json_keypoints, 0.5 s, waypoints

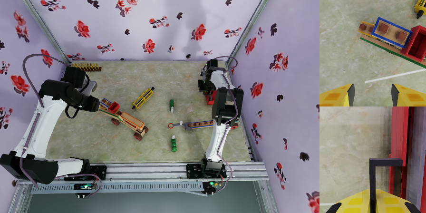R 475 -348 41, 25 0 -97, -1 -100 -1, 3. L 261 251 229, 29 -7 -95, -20 -98 1, 40. Camera -121 -44 912, 48 -3 -88, -2 -100 2
{"right": {"points": [445.6, -347.9, 157.7, 475.5, -335.8, 41.5, 475.3, -359.3, 41.4]}, "left": {"points": [226.3, 258.7, 343.6, 254.9, 221.1, 229.2, 267.1, 279.9, 228.8]}}

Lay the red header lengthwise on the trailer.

{"right": {"points": [405.0, -323.7, 222.5, 432.1, -320.0, 105.2, 425.2, -338.8, 104.7]}, "left": {"points": [226.3, 258.6, 343.6, 254.9, 221.2, 229.3, 267.1, 279.6, 228.8]}}
